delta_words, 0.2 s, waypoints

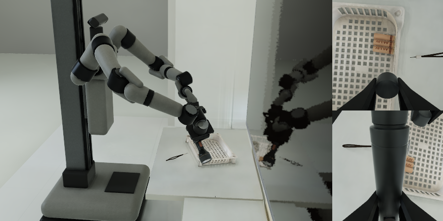R 131 694 1532, -9 82 57, 92 -15 35, 22. L 142 714 1675, 13 90 -41, -97 2 -25, 27. Camera 828, 0 34 94, 100 0 0

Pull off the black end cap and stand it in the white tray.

R right 0 tipaway 0 close 4 L right 22 down 18 away 1 tipaway 9 cw 3 tipleft 3 close 5
